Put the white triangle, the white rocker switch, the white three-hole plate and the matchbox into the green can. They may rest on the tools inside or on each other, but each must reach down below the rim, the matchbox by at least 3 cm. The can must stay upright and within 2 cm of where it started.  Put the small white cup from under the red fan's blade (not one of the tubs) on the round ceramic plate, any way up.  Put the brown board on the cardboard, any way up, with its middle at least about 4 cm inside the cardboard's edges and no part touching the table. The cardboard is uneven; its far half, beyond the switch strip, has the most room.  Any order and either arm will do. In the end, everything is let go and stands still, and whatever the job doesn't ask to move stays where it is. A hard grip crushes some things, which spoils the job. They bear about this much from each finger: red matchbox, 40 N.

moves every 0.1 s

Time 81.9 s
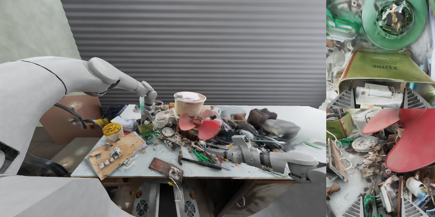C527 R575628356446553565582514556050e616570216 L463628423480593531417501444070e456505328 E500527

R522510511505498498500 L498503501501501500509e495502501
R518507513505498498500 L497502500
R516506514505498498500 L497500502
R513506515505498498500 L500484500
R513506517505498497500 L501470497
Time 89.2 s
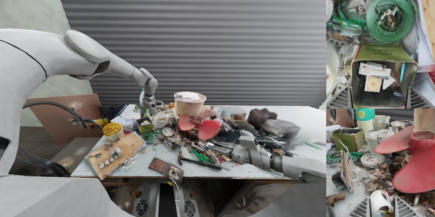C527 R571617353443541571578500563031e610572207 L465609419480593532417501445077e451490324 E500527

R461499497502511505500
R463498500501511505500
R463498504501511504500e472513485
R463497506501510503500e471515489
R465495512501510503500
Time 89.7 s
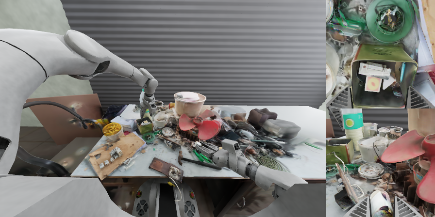C527 R553618356456537582589504546031e597578200 L465609419480593532417501445077e451490324 E500527

R466495516501510503500
R467495517500509502500
R469495521500509501500
R470495524499508500500
R472495525499507501500
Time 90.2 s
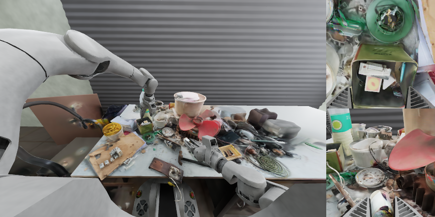C527 R538618365469538587595506531031e586588207 L465609419480593532417501445077e451490324 E500527

R474494528499507500500
R475496530499507500500
R475495531499506499500
R477497532498505499500
R478497533497505499500
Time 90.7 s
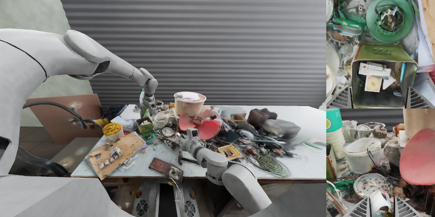C527 R527620379479543588598505520031e572599226 L465609419480593532417501445077e451490324 E500527

R478497533497505499500
R478497534497504499500
R479497535496503499500
R480497534496503499500
R479498534496503499500
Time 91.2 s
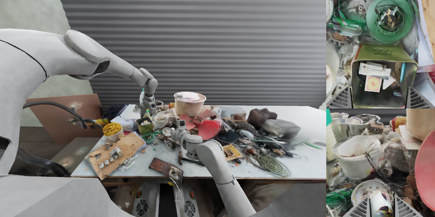C527 R519621396487551585599503513031e555602248 L465609419480593532417501445077e451490324 E500527

R480500535496503498500
R480499534496502498500
R482505532496501499500
R484512531497501499500
R487515529498501499500
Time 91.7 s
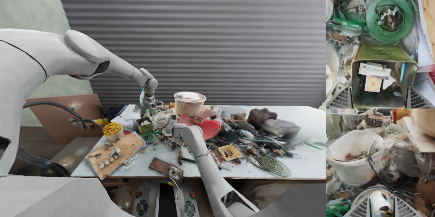C527 R513628411492558581600501509031e544597266 L465609420480593532417501445077e451490324 E500527

R489520524
R492525519
R496521513
R497514509
R496510507
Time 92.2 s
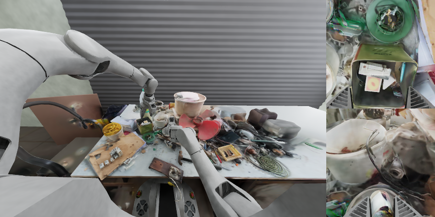C527 R512638419493558581600501508031e544596270 L465609420480593532417501445077e451490324 E500527

R496505503500500500524
R496499501500500500524
R496497500500500500516
R497499500
R498493494
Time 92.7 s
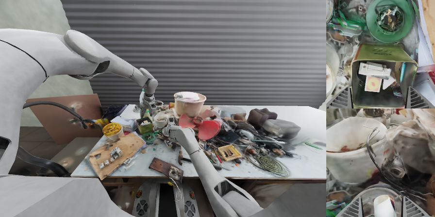C527 R512638419493558581600501508053e544596270 L465609420480593532417501445077e451490324 E500527

R499486489
R499478481
R499474475
R499472473e500504487
R499472472e499503488
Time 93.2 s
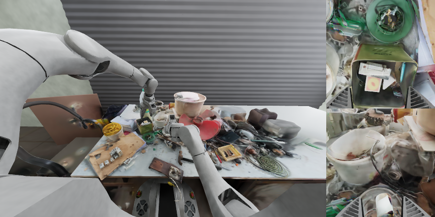C527 R512626409494558581600500508053e543597266 L465609420480593532417501445077e451490324 E500527

R500483483
R497495493
R498501498
R498500499
R498500499
R498500499
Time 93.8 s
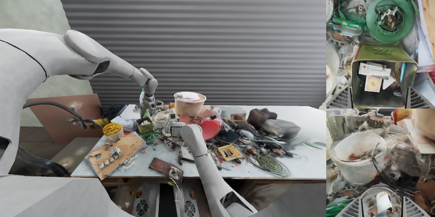C527 R512623406493558581600501508053e543597265 L465609420480593532417501445077e450490324 E500527

hold
hold
hold
L497504486498499499500
L494507471496498498500
L492506472497498497500
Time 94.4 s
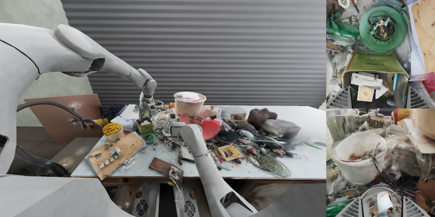C527 R512623406493558581600501508053e542597265 L464611412481594528417500444077e446487323 E500527

L493505472498498497500
L492506468497497497500
L492507467496497497500
L492507468497497497500
L492507467497497497500
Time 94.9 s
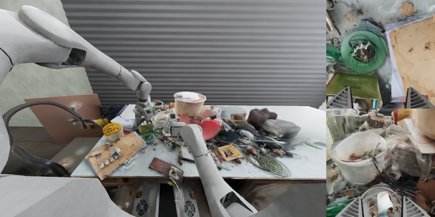C527 R512623406493558581600501508053e542597265 L460615396485596522420501440077e436482318 E500527

L492507467496497496500
L492507467496497496500e474496490
L492507467497497497500
L492507467497498497500
L492507468497498497505
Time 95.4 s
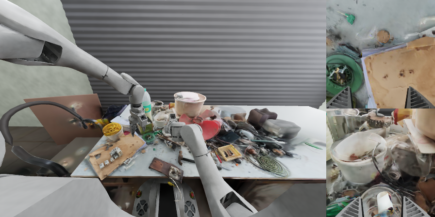C527 R512623406493558581600501508053e542597265 L456619378489598514422501437077e425479314 E500527

L492507467497497497505
L493507468497497497500
L494507467497497496500
L493507467496497496500e475503487
L493507468496498497500e475505487
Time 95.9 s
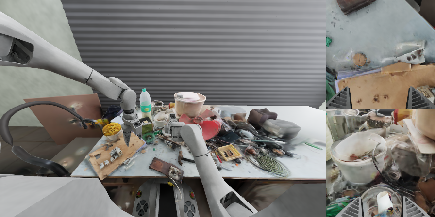C527 R512623406493558581600501508053e542597265 L452623361494600507425501433080e415479308 E500527

L493507471497498497505
L494506474498498498505
L496504481499498498500
L498502490
L498501493499499499500
